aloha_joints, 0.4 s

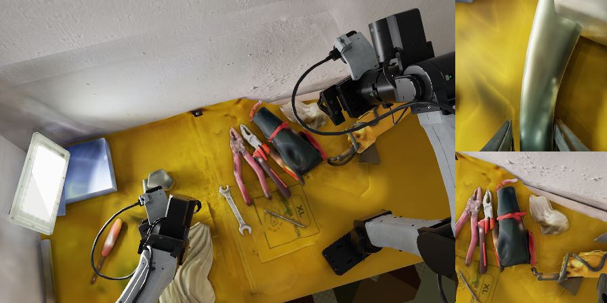R joints -13 77 98 -84 -5 -11, 273 -357 317, 45 -1 -89, -1 -100 1, 98. L joints -46 109 57 -19 -29 -31, 322 94 20, 55 13 -82, -11 -97 -23, 31. Camera 106 14 950, 28 -18 -94, -54 -84 0
[-0.802, 1.897, 1.002, -0.335, -0.512, -0.536, 0.31, -0.227, 1.348, 1.711, -1.472, -0.089, -0.198, 1.00]

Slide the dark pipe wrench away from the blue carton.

[-0.801, 1.897, 1.008, -0.330, -0.485, -0.542, 0.31, -0.227, 1.348, 1.711, -1.472, -0.089, -0.198, 1.00]
